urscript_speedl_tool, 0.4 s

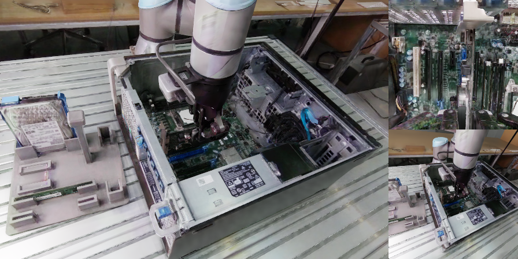R 74 379 329, 6 100 3, -46 0 89, 16. Camera 494, 12 74 66, 99 -16 0

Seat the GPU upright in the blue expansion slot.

speedl(in_tool([0.002, 0.000, 0.001, 0.00, 0.00, 0.00]), a=5)
rq_move(255)
